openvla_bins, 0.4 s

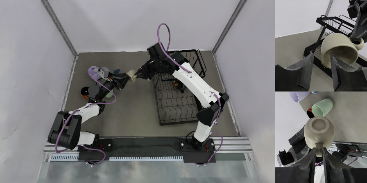R 0 -89 802, -52 5 85, 56 77 30, 12. L -65 -89 855, 71 -70 7, 56 50 -66, 32. Camera 962, -3 -48 -88

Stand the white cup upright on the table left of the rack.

128 128 128 128 128 128 0 128 128 128 128 128 128 96
